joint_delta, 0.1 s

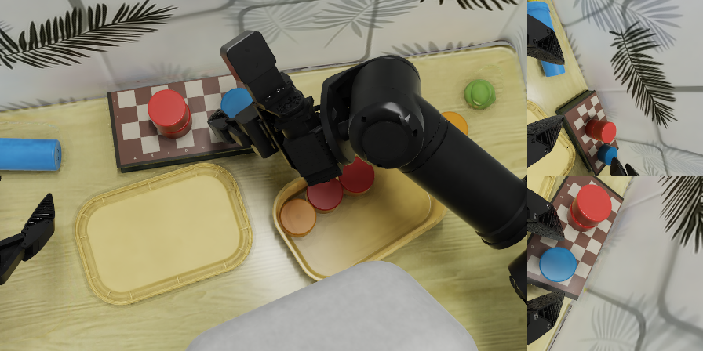R joints -32 -20 42 -106 -83 66 -58, 463 7 115, 51 25 -82, 45 -89 0, 65. L joints 35 26 32 -147 21 55 -35, 364 297 197, 71 -39 -58, -48 -88 0, 65. Camera 147 24 1119, 20 -3 -98, -16 -99 0

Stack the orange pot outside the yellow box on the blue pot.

R506501494498497490490501 L500500500500500500500501
